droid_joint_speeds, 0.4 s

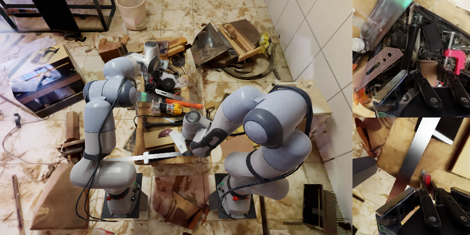R joints -31 8 69 -164 -27 165 121, 245 -59 22, -1 1 -100, 85 53 -1, 13. L joints -1 48 -15 -82 13 129 38, 706 156 35, -1 0 -100, 84 55 0, 36. Camera -164 11 1118, 48 0 -88, 0 -100 0

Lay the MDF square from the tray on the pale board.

[-1.32, 0.33, 1.25, 0.08, -0.45, -0.40, 0.32, 1.00, 0.00, 0.00, 0.00, 0.00, 0.00, 0.00, -0.01, 1.00]
